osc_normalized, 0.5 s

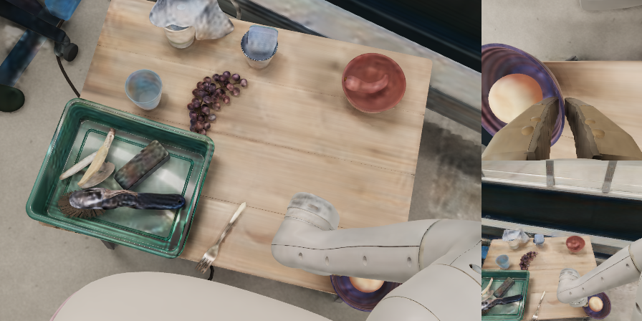R 348 -143 49, -2 -31 -95, 6 95 -31, 7. Camera 146 10 1307, 30 6 -95, 20 -98 0

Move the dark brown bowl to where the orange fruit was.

[-0.001, 0.004, 0.133, 0.000, 0.000, 0.000, 1.00]
